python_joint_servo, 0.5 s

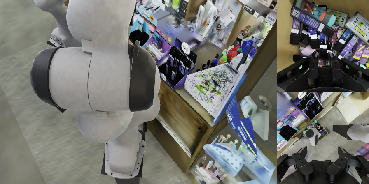R joints -1 -40 0 -134 0 92 44, 184 -102 429, -1 -3 -100, -54 -84 3, 85. L joints -1 59 -4 -124 -28 183 82, 226 -18 -215, -4 -2 -100, -34 94 -1, 27. Camera -125 -739 925, 27 52 -81, 88 -47 0
right.servo_j([-0.018, -0.701, 0.001, -2.336, -0.008, 1.610, 0.772])
right.gripper.move(0.085)
left.servo_j([-0.022, 1.026, -0.078, -2.164, -0.491, 3.198, 1.428])
left.gripper.move(0.027)

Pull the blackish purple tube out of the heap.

left.servo_j([-0.029, 1.000, -0.070, -2.180, -0.479, 3.172, 1.429])
left.gripper.move(0.035)
